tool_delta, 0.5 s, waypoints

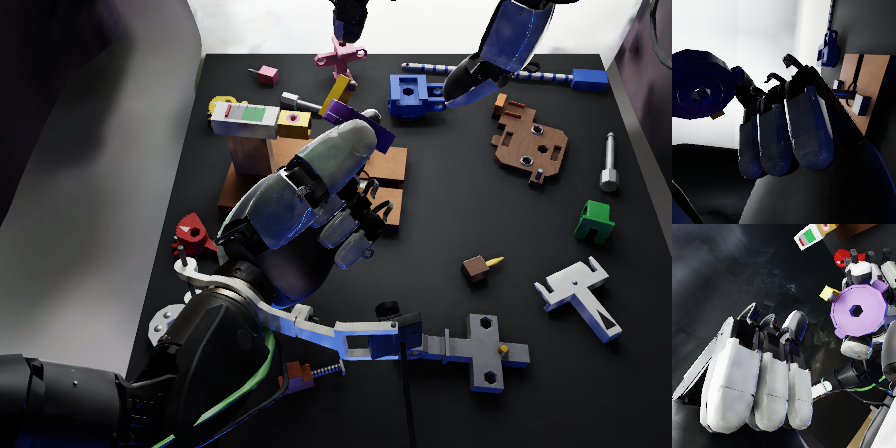R 39 247 307, -46 83 -32, 86 31 -41, 64, tips 39 117 69, 41 28 76, 23 74 5, 38 72 -9, 49 71 -26. L 12 296 278, 28 -78 56, 13 61 78, 52, tips 32 -110 76, 33 -32 79, 17 -76 7, 31 -76 -4, 42 -80 -24. Camera 463, -2 83 56, 100 3 0

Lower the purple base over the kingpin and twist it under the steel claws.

R494497552500498503505t500500500i500500500 L500500500500500500455t500500500i500500500
